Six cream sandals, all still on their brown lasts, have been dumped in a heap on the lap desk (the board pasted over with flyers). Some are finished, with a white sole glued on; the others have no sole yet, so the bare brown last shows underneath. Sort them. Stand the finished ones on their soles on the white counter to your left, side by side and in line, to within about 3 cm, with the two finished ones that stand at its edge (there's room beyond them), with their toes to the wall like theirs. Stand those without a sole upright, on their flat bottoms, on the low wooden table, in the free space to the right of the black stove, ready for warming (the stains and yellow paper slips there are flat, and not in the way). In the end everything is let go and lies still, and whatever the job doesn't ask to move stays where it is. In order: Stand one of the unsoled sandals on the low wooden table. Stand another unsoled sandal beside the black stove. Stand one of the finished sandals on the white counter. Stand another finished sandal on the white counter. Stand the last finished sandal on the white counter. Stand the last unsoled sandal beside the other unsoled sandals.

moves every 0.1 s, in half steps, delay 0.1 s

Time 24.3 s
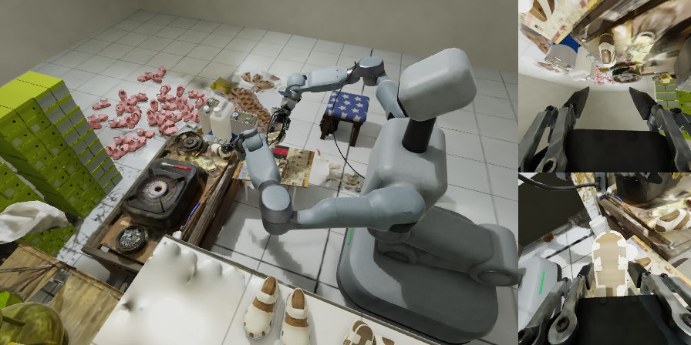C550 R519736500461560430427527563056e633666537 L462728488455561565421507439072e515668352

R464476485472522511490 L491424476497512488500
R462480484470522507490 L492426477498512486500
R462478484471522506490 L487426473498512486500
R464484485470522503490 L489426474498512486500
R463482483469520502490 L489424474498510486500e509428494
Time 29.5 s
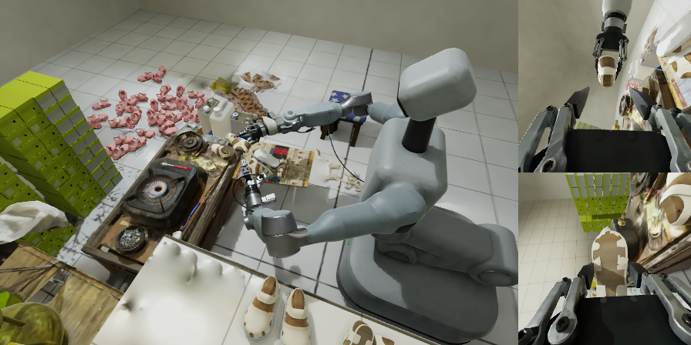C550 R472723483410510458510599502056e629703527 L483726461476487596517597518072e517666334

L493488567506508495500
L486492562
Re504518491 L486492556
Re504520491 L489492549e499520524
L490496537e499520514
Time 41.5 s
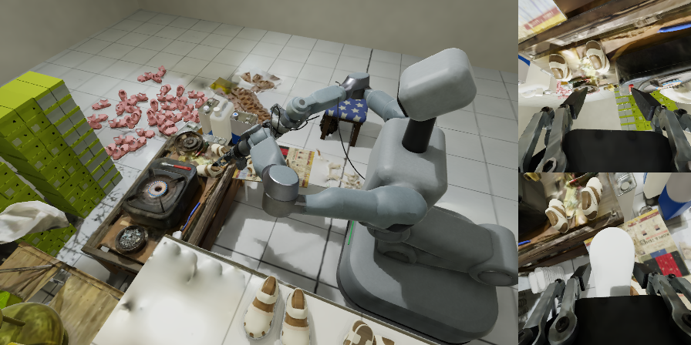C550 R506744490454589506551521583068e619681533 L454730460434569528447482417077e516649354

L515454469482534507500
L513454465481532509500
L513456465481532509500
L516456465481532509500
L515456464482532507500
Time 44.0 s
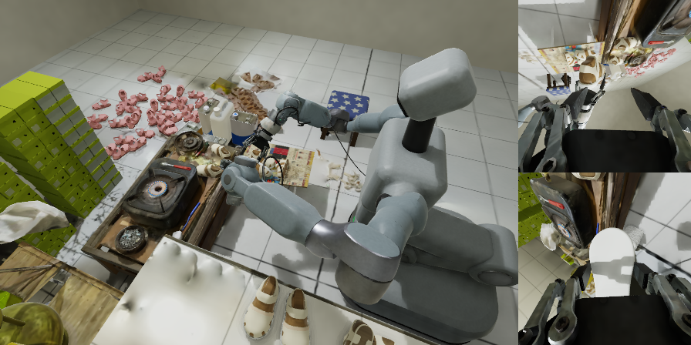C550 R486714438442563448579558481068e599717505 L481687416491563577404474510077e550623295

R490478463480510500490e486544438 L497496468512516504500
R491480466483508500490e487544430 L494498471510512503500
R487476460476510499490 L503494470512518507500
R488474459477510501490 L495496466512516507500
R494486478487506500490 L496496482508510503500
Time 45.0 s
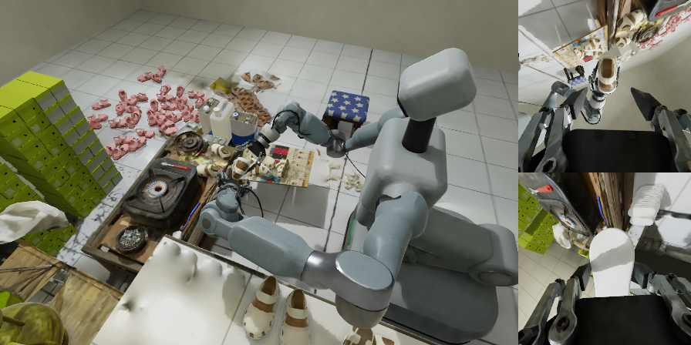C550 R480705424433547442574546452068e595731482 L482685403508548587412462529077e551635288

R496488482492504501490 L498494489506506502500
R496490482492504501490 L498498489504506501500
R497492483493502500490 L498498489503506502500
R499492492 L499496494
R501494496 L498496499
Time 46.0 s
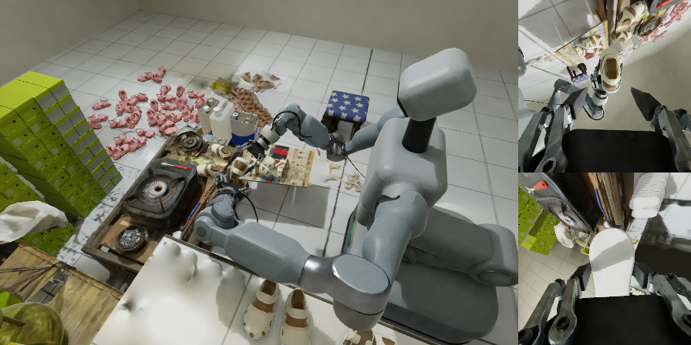C550 R479703421431544442573543446068e595732478 L483684401512545588415459532077e550637288

hold
hold
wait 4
L491516518498504493500
L484532538495506486500
L489540549496506489500
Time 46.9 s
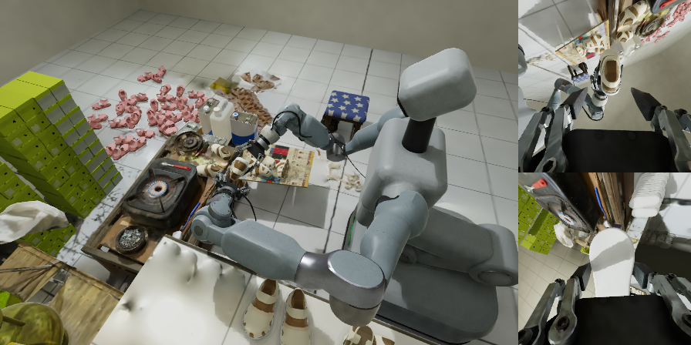C550 R479703421431543442573543446068e594732478 L482686403515546588414463534077e547637290

L496538549498504493500
L504530548
L508522546e481510516
L510516537e487514508
L510514530
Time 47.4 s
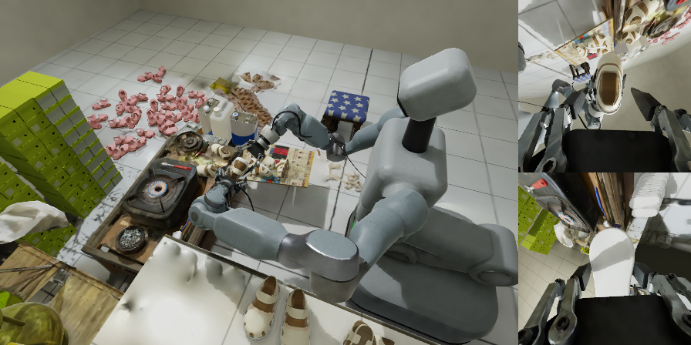C550 R479703421431544442573543446068e594732478 L481694415519546586413467537077e539635300

L507510520
Re500504490 L507508518
Re500504490 L504504511500500500460
L504502505500500500460
L502500501500500500460
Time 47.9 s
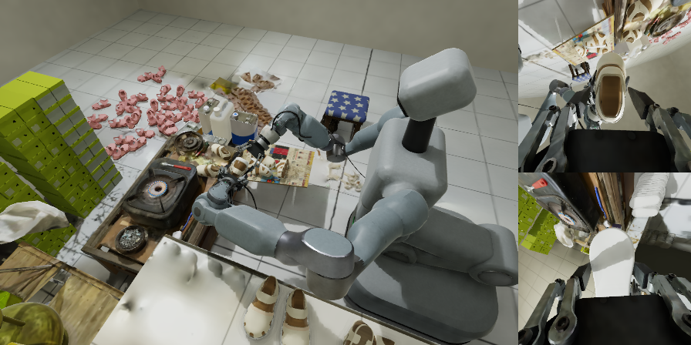C550 R479703421431543441573543446068e594733477 L482696419519546587413467537060e537636301

L504500501500502500460
L504500501500502500460
L504500501500502500460
R499500502500502500524
R499500502500502500524
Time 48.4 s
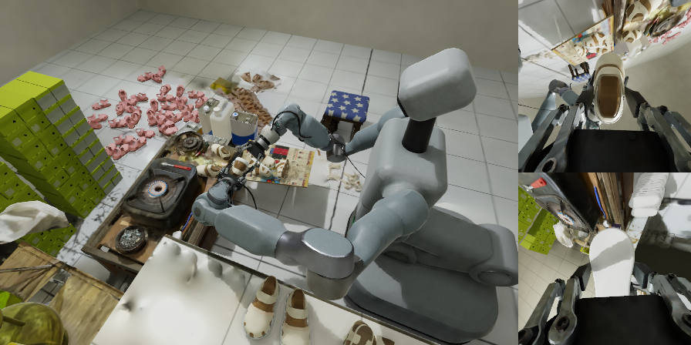C550 R479703421432543441573543446069e594733477 L482696418519546587413467537052e537636301

R500500500500500500520
R502502497500500500506 L494496501
L494496501
L494496501
L497498500
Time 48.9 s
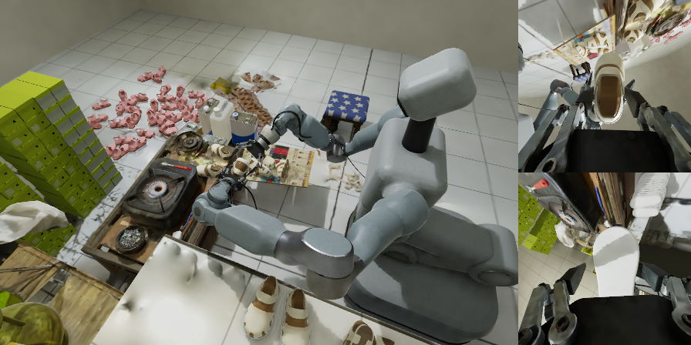C550 R479703421431543442572543446090e595733477 L483696418520547586413467538052e537636301

R510494507
R521488515
R533480529
R540474537
R543468542 L499482477489498504490
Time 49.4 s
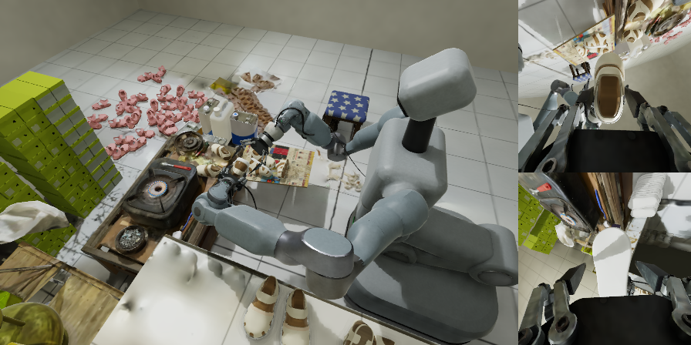C550 R484700424431543442573543446090e596733480 L483696419520546586413467537052e538636301

R542466544 L500464453478496506490
R526476529503502502500 L500462463485496506490e527488473
R495468526513508512500 L501464461484496508490e528492476
R474456528522512521500 L505462446475496507490
R459452525527514525493 L503442442474496508490
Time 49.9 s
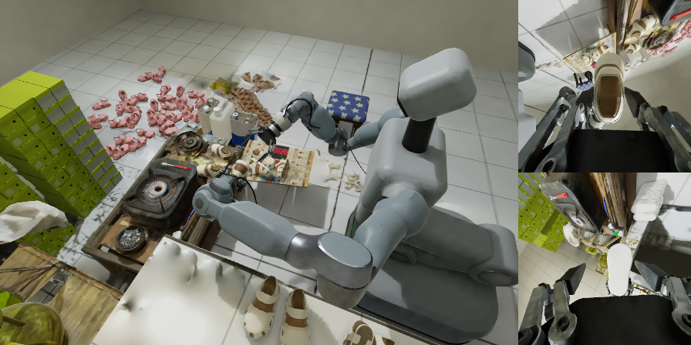C550 R488693433427543447568549446090e598730486 L483690408515561578413470540052e544632296

R451458519528514523493 L501448438473496510490
R452460512528512523495 L500452436473496510490
R450460510528514523500 L501450438473496510490
R454460501528512526500 L499450437473494510490
R460456493527510527500 L499450434471494509490
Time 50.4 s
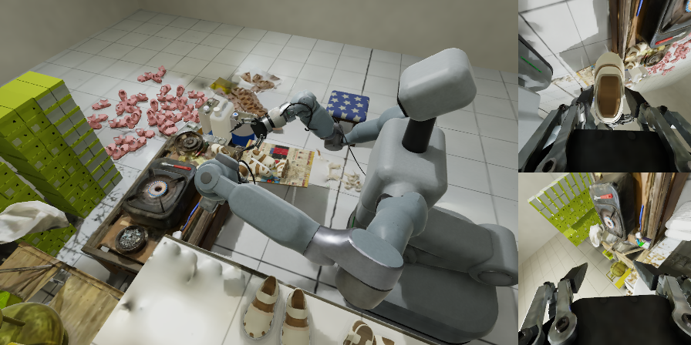C550 R475681438412535469547575453084e592725489 L483678393507579561414473544052e551623294

R467456488525510526500 L498454432471494509490
R472452484525508526500 L496456432470494510490
R479452477527506525500 L497462430470494510490e536444519
R482452477525506526500 L498464432470494510490e542440524
R490468480517502517500e491500486 L500478450481496506490
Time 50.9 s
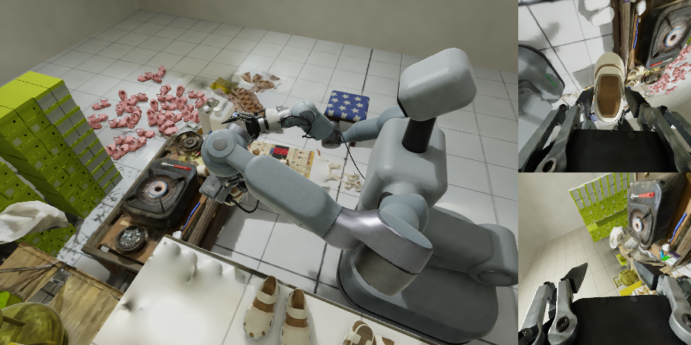C550 R468668436403518483522593470084e588721489 L483667376498592539414479547052e559612297

R493470480515502516500e491502486 L498484449480494507490
R492458477521504523500 L498486432471494509490e545438536
R495470476515502516500 L503484452478496506490e545438541
R497468473515500516500 L500488446478494506490
R496452472522504524500 L499494427471492506490
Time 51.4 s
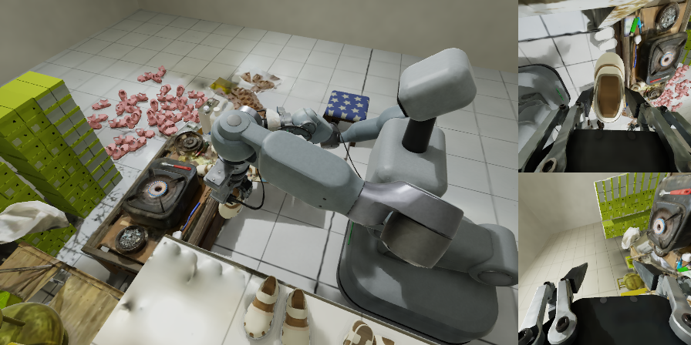C550 R466659431401503488505599485084e585720487 L483663363491598520414482548052e568600304

R498466476515502516500 L501492448478496506490e537458535
R500468473515500516500 L502496447477496508490
R499454472522502524500 L502502427470494507490
R499468474517500517500 L503500445478494506490e536464539
R503472472515500516500 L505506449478494506490e540462547
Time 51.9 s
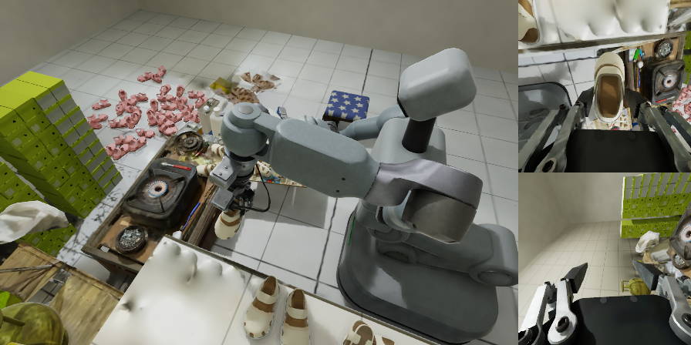C550 R466648425402486489486599501084e583717487 L483662349485599498413487548052e576592311

R506458465522502524500 L503510425470494507490
R505470469517500517500 L504512444479496505490
R505474469515498516500 L504512448478494506490e525480531
R507464463521500523500 L503514432471494509490e527476540
R506476472515500516500 L506512445476494505490
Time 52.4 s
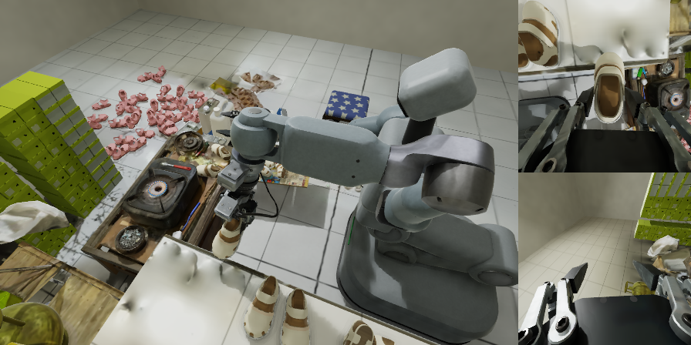C550 R468638417406470486468593516084e581715488 L483664336479595478412491547052e583586319

R508484469518498516500 L506516445478494503490
R513476460522498524500 L503518432471494509490
R507486470515498516500 L506516448479496505490
R509492472515498514500 L508516452480496503490
R514486468519498519500 L500510446477494508490
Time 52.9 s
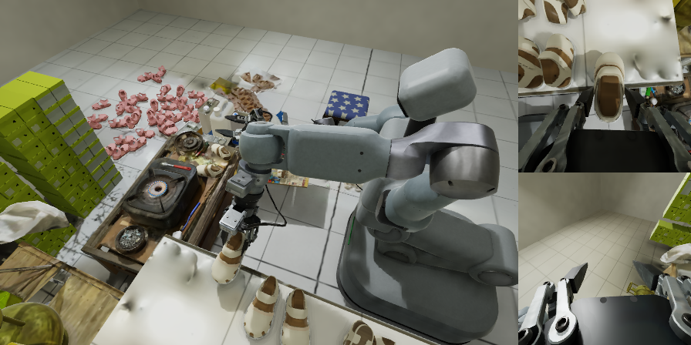C550 R471633408412457479453583529084e580712489 L484668323475588459411496545052e586583324

R512492467518498516500 L506514448478494506490e499500502
R504500485511500508500 L507510468486498502490e497504490
R505498486510500507500 L505510476489498502490
R506498485508498509500 L500504473488498503490
R507498483508498509500 L501506471488498503490
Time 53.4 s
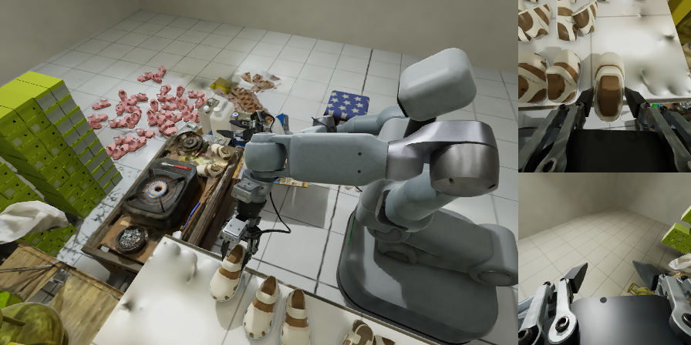C550 R474630402418450472443574537084e579710490 L484671315473580447410498544052e586583325

R503502490508500506500e498484513 L503504472490496503490
R503500490506500505500e495482514 L502502477492498501490
R503500490506500505500 L501502478490498503490
R503500490506500505500 L501502478490498503490
R503500492506500505500 L501504478492498501490
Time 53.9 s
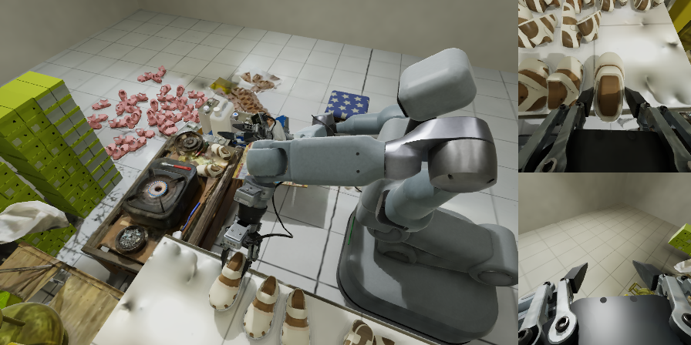C550 R476630399421447469439568540084e578708492 L484672310472576442410499543052e585582327

R502500494505500504500 L501502481493498502490
L502498487
L502496491
L499494492
L499494492
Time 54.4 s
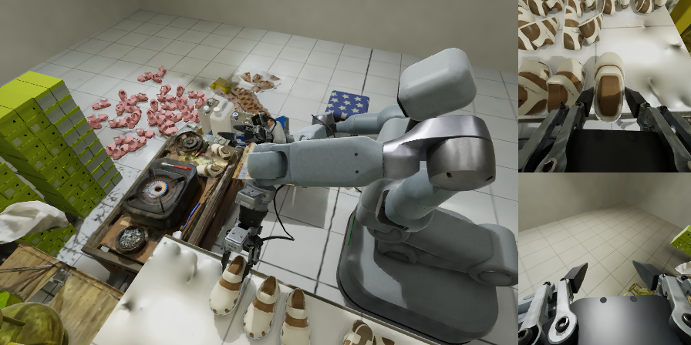C550 R476629398422446468437566541084e578707492 L485673308472575440410500543052e585582327

L499494492
L501496496
hold
hold
hold
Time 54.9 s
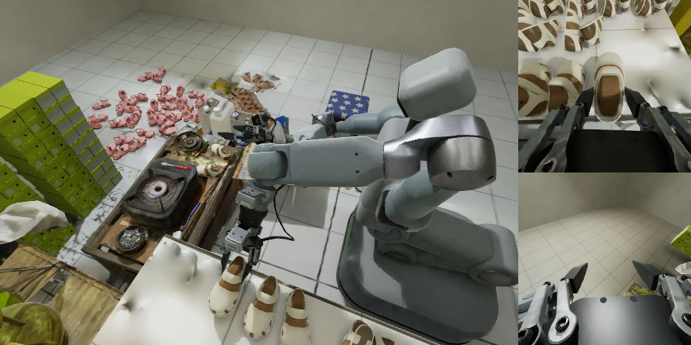C550 R476629398422447467437566542084e579707493 L484673307471574439409500542052e585582328

hold
R510522517508504489500 L505518494494498501490
R518546533517508477500 L510538490492496501490
R529548539518508476500 L511546496494498498490
R533546532518506476500 L506538499
R532546534518508476500 L500524500
R534544535518508476500 L503520500
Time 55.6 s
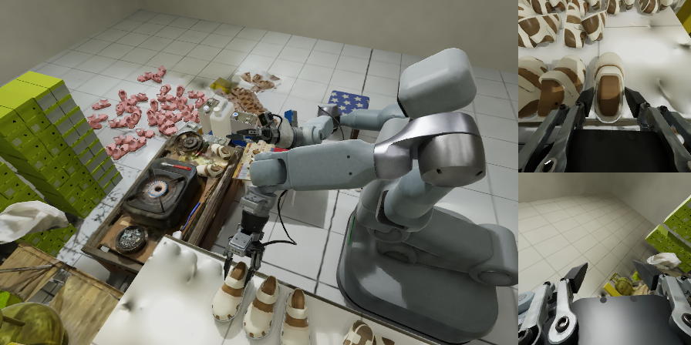C550 R479643407411469468456570556084e585703504 L486679306472571435409501541052e582582329

R532544534516508475500 L501512498500500500516
R530544537516508475500e521486525 L500506500500500500516
R530544537518508476500e519490521 L500504500500500500514
R529544539518510476500 L502506501501500498505e496504489
R527546537518510476500 L500506503e496504489
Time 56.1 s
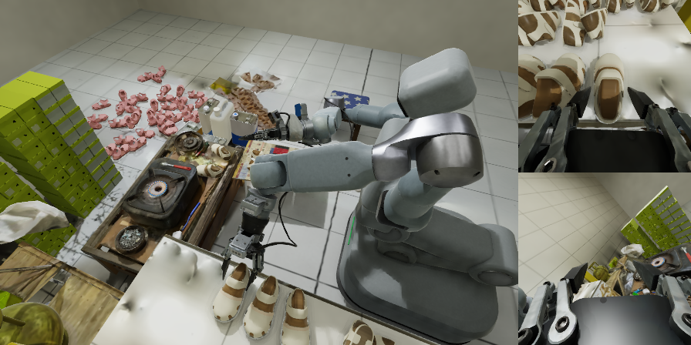C550 R486657417404497473478568571084e591698512 L486681306471570435409500540067e581582329

R528544536517508477500 L501506506
R525548536517508477500 L504494511
R524548535517508477500 L508486516
R522550534517508477500e502492507 L511466528
R522550534515508479500e501490506 L514452535
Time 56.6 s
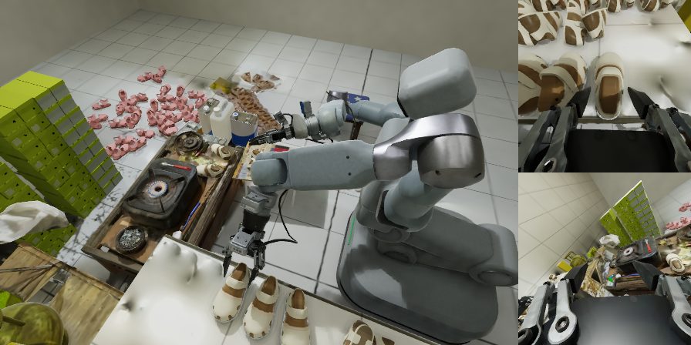C550 R492672427404523483499558582084e593693517 L487679308472571435408501540067e583582329

R522552531513508480500 L509438534
R520554530515508479500 L510434530
R514534515510504487500 L506454519
R513530517508504489500 L502452514
R517546525510506483500e502462514 L506442512
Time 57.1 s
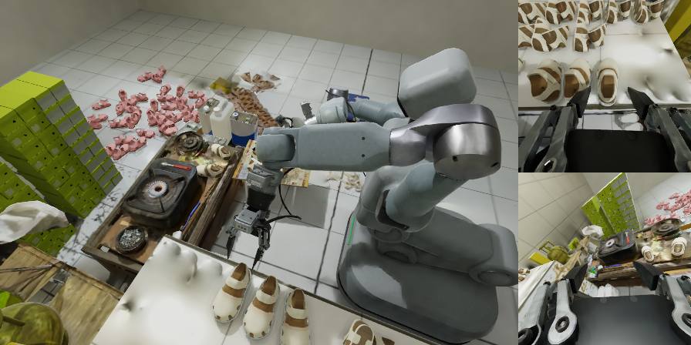C550 R496684434409540492513547587084e593690518 L490666314472571435409501540067e589580332

R513536520510504487500e503454517 L499446512
R512538524512506487500 L498474506
R517554527513508482500 L500496503
R519562529513508480500
R519564529514506478500e497456508
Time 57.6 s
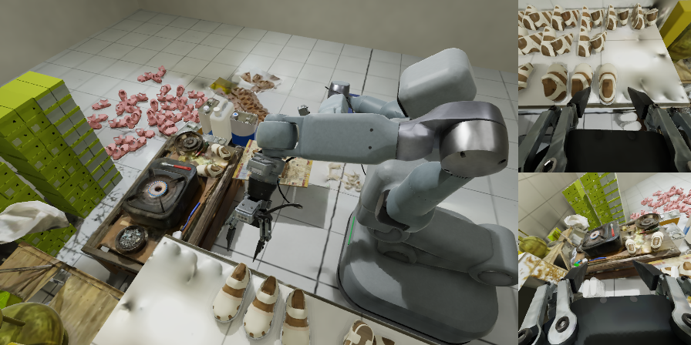C550 R500696441415553502524535590084e593683520 L490659316472571435409501540067e592580333

R517562527513506480500e496448509
R515558534516508482500
R517564530514508481500
R517564527514508481500e488438499
R516564529514508481500e485436496
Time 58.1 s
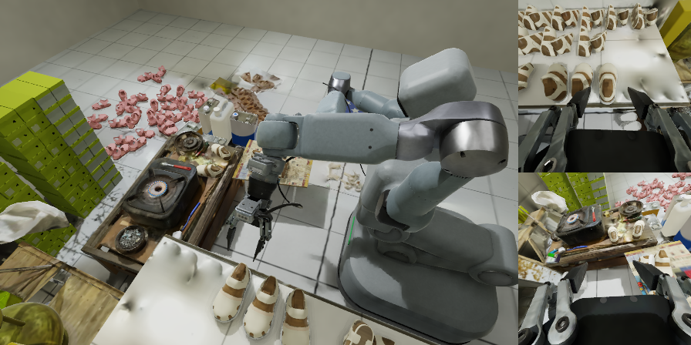C550 R505712448427567514535519592084e592673521 L490658316472571435409501540067e592580333

R516560529514506481500
R516562529514506481500
R516564529513506482500e481460486
R516564529513506482500e479462482
R516562529514508481500
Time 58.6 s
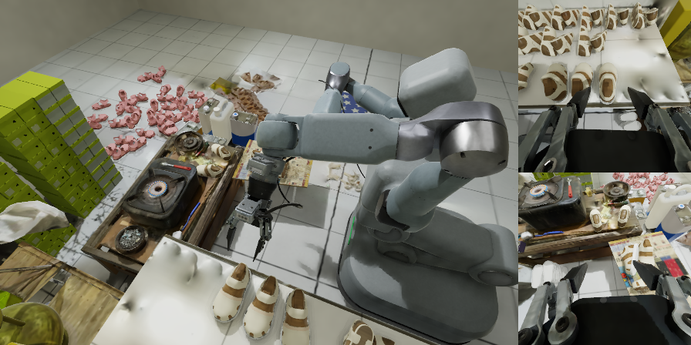C550 R509729456441576527542501591084e588662519 L490659316472571435409501540067e592580333

R517562527514508481500
R516564529513508482500e472480474
R516564529513506482500
R516562529513506482500
R515560526513508482500e470490470
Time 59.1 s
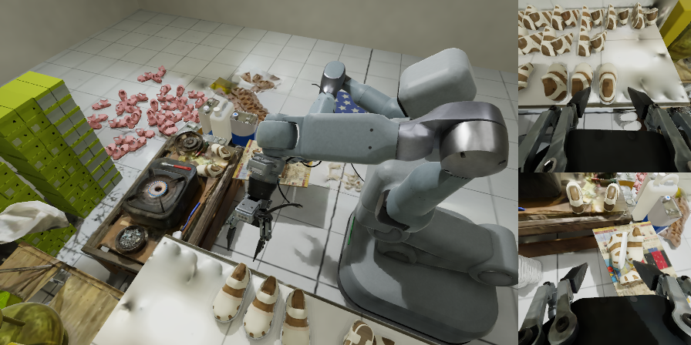C550 R513745463455580539546483587084e581658513 L490659316472571435409501540067e592580333

R513552522511506486500e471482469
R506536519508504489500
R506520512505502494500
R505518506504502495500e482474477
R508522506505502494500e480466470
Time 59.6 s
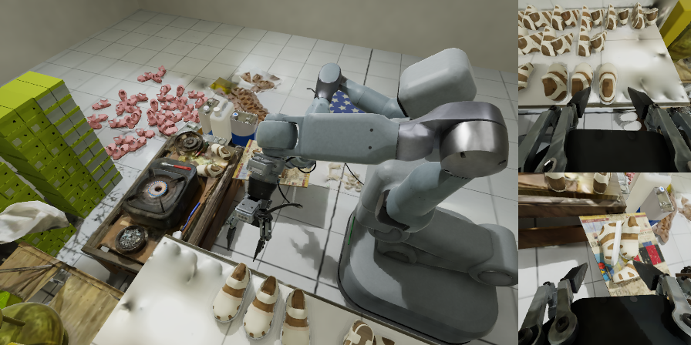C550 R516755467466582546547473584084e576657508 L490659316472571435409501540067e592580333

R502516511506502495500
R503514510504502495500
R504514505504502495500
R506516502e485486479
R506516502504500495500e487484478
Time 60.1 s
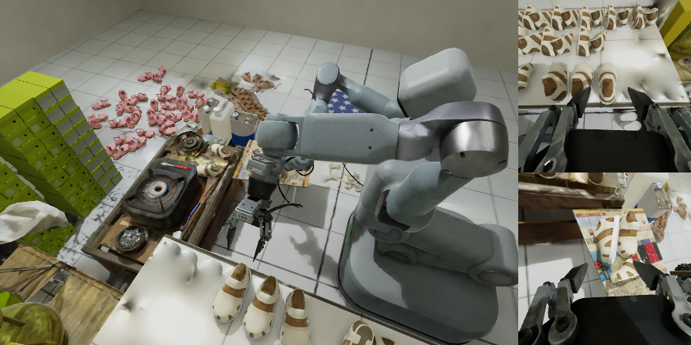C550 R517759469470582549547468582084e573653504 L490659316472571435409501540067e592580333

R502512507
R502508504
R503504500
R502502497
R502502497
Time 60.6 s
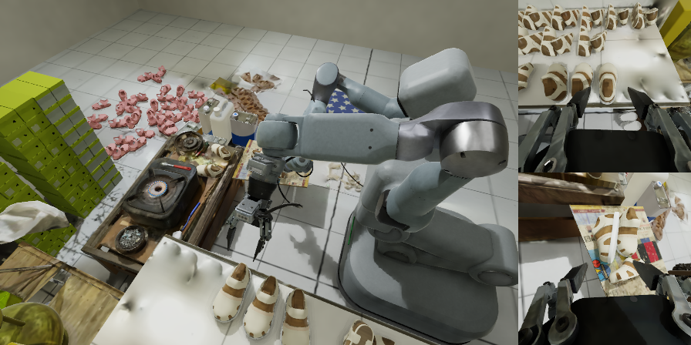C550 R518761470471581551547466581084e572652502 L490659316472571435409501540067e592580333

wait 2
R482514514497502500500
R461526529494502501500
R459536545496502502500
R465542544496502502500
R478544536
R482540534
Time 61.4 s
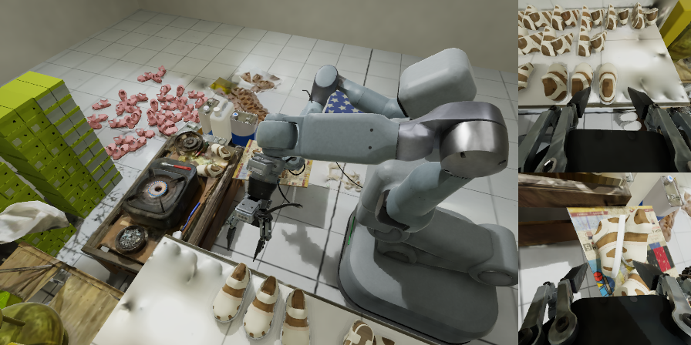C550 R510769477470583547547470583084e573656504 L490659316472571435409501540067e592580333

R488532523
R492526521
R492518514e504520505
R497514510e504518505
R499506504500502500460
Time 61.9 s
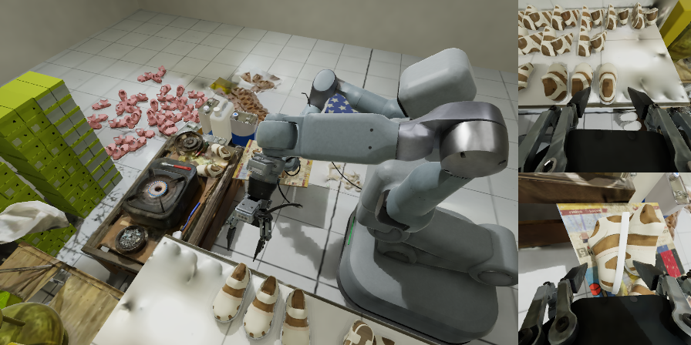C550 R507776481471583548547469583084e574661505 L490659316472571435409501540067e592580333

R498500503500502500460
R497498500500500500460
R499498502500500500460
R499498502500500500460
R499498502500500500460
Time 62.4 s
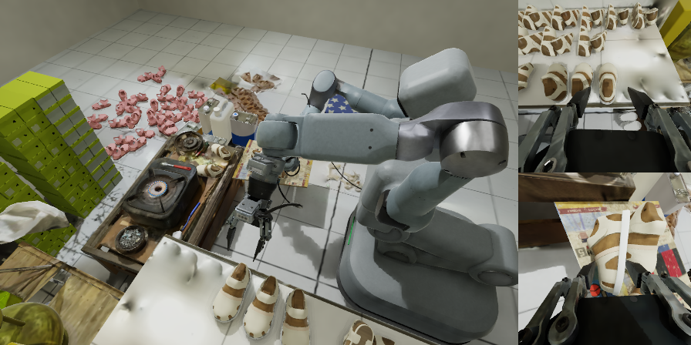C550 R507776482471583548548469582056e574661505 L490658316472571435409501540067e592580333

R499486502
R499474502
R497448500
R496428499
R494418498
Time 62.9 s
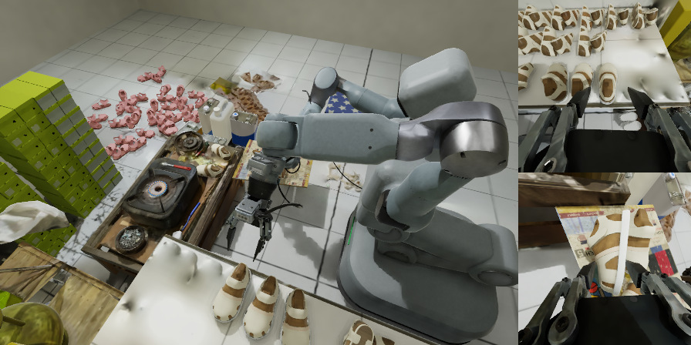C550 R508770482472583548548469582056e575658506 L490658316472571435409501540067e592580333

R496420499
R496422499
R496420499
R496448499
R496480499
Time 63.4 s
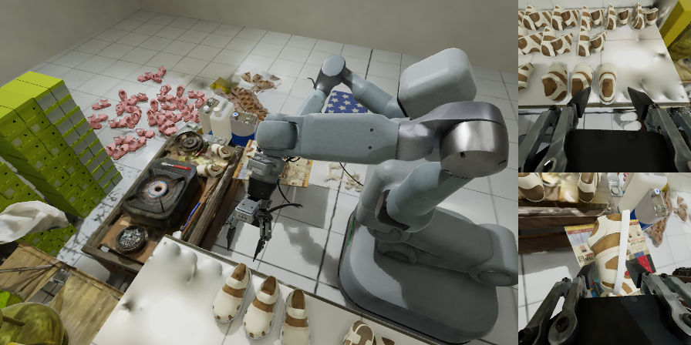C550 R507752482471583548548469582056e579648509 L490658316472571435409501540067e592580333

hold
hold
hold
R487488478500490513490 L493512522514496498511
R472478454501482526490 L486522546529490494511
R472478440499476529490 L478526556535488493508
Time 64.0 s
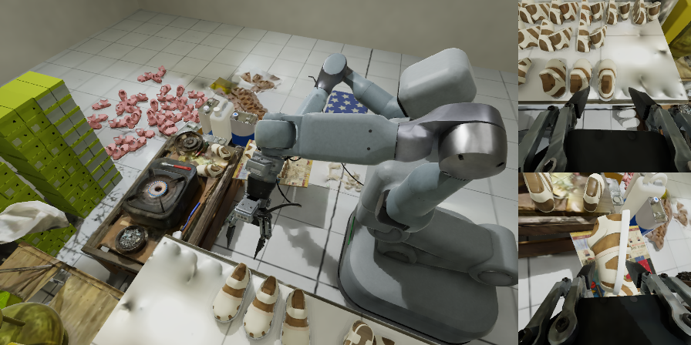C550 R504749480464581547546472584056e580646509 L490660319475576440408499538073e590580332

R475480439500476527490 L476524557535488493500
R475480439500476527490e492484487 L477524555533488492500
R474480438500476527490e491484486 L477524555533488492500
R474478441500476527490 L478526556535488493500e461512499
R476480442500476527490 L478526556535488493500e464512501
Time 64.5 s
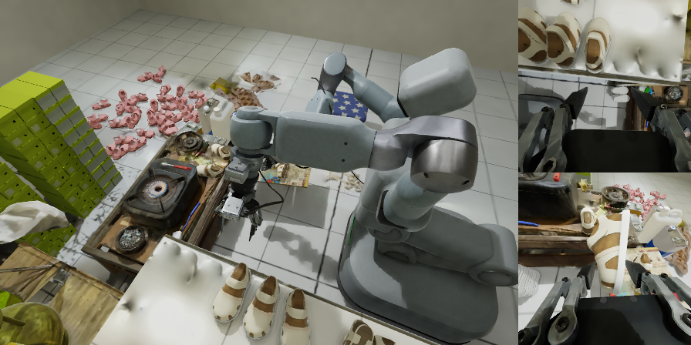C550 R496742465435567536534483593056e578644507 L485667334486593465404496528077e578584327

R476482442500476527490 L476524549532488494500
R477484441500476527490 L478526551533488492500
R476484442500476527490 L478526556533488492500
R474484441500476527490 L478526556535488493500
R476484442501478526490e490544500 L478526556536488492500
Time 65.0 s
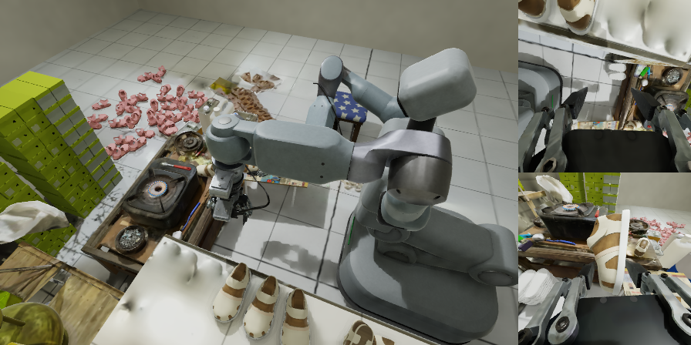C550 R488736450413546519516490598056e575646504 L480674349495600494401496516077e569589323

R473484443501478526490e496558509 L478526556534486491500e465524484
R472484447498478526490 L478526556533486492500e466524485
R469480447497478528490 L479528552532488494500
R469482447499478529490e501566508 L481528553533488492500
R470484446501478528490e508582516 L481528556534488491500
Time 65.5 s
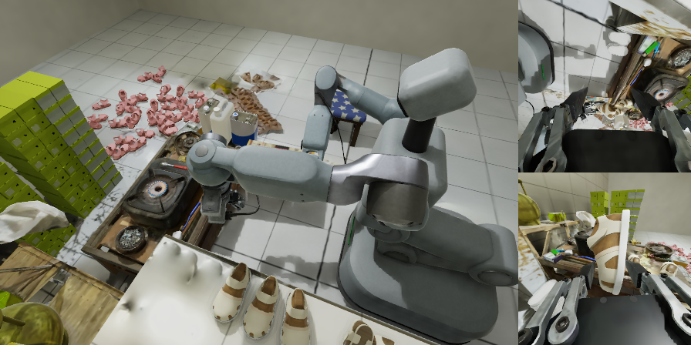C550 R481729435402521499497492600056e573656504 L475680364500597525400499504077e560596317

R470486453498480526490 L480528555534488491500
R468480449497480528490 L480528555533488492500
R468478446499478529490e509574502 L481528556533488492500
R469482445501478528490e517588507 L483528557534488491500
R469484462498484526490 L485528551532488491500
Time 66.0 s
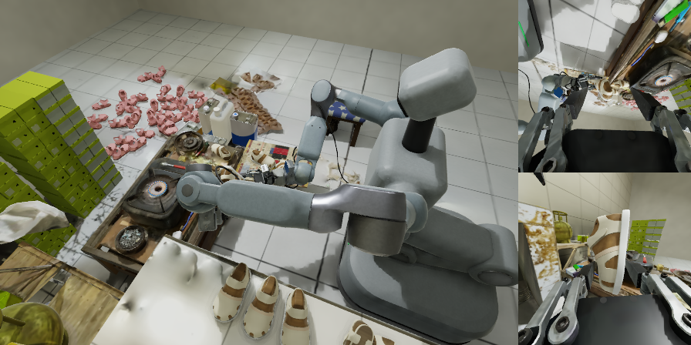C550 R474723419403496477478488597056e574673505 L470686378502584554400507494077e553606309

R471482466499486522490 L488524543526492492500
R478484466500486517490e514558495 L493518537522494494500
R486490482500492510490e526562509 L495512521511496498500
R486498495497498508490 L498510516510498497500
R487490488497494510490 L496508522510498497500
